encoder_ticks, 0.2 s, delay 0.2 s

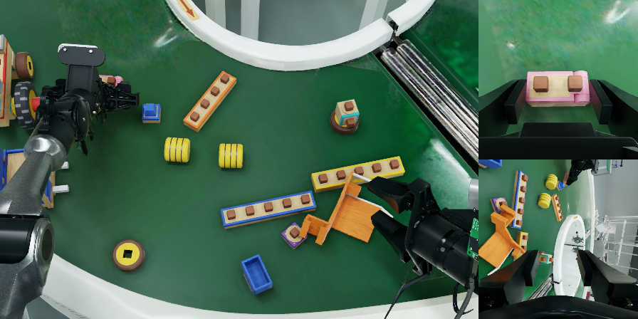R joints 8 86 -56 77 40 2, 371 -99 196, 56 70 -44, 36 28 89, 52. L joints 9 126 -88 -6 13 9, 575 388 27, 71 8 -70, 10 -99 0, 63. Camera 10 22 1019, 42 9 -90, 20 -98 0
2135,3025,1410,2925,2508,2069,52,2145,3482,1046,1976,2201,2152,63

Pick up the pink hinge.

2135,3025,1410,2925,2508,2069,52,2145,3447,1019,1997,2264,2131,22
